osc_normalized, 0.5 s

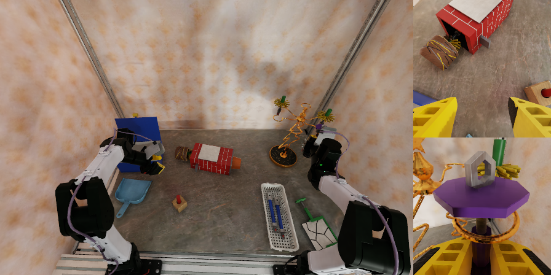R 458 -426 258, 92 -35 -14, -35 -94 4, 16. L 373 256 170, 31 -63 -71, -90 -44 0, 54. Camera -86 24 823, 69 3 -72, 4 -100 -1

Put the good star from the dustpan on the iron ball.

[-0.015, 0.003, -0.053, 0.000, 0.000, 0.000, 1.00, 0.000, 0.000, 0.000, 0.000, 0.000, 0.000, -0.15]
